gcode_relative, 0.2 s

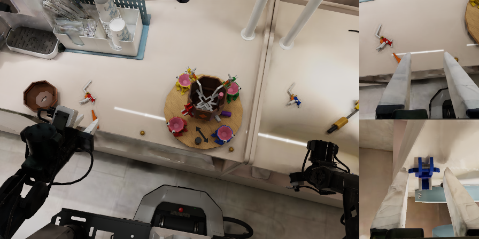R 321 -453 14, 15 -62 -77, 97 23 0, 38. L 322 302 221, 78 -11 -61, -14 -99 0, 39. Camera 164 24 935, 27 5 -96, 17 -99 0

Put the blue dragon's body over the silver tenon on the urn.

T1 G91 G1 X0.0 Y0.0 Z0.0 A0.0 B0.0 C0.0 S36.8
T2 G91 G1 X0.0 Y0.0 Z0.0 A0.0 B0.0 C0.0 S40.1
